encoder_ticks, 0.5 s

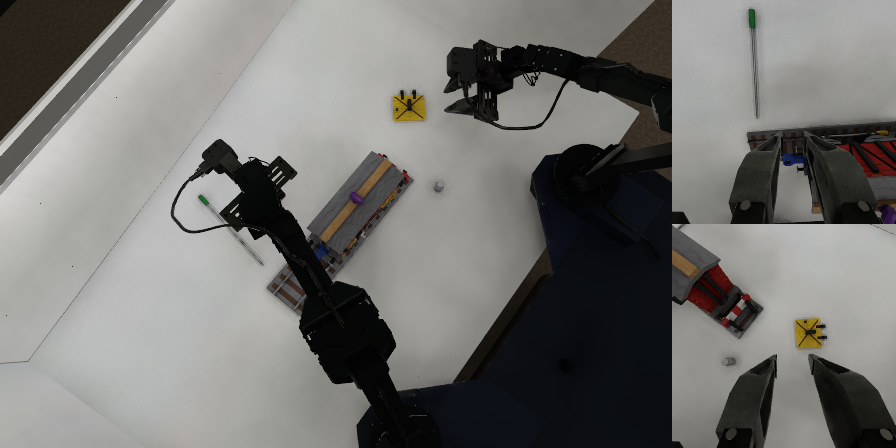R joints -15 -15 56 48 34 -86, 293 -277 160, 47 32 -82, 57 -82 0, 35. L joints -22 31 -12 0 71 -15, 450 113 152, 0 0 -100, -13 -99 0, 22. Camera 177 251 1280, 13 -17 -98, -80 -60 0
1875,1879,2688,2592,2434,1074,35,1798,2399,1915,2050,2855,1877,22

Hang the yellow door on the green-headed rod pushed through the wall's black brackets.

1875,1879,2688,2592,2434,1074,34,1859,2482,1847,2051,2831,1946,21
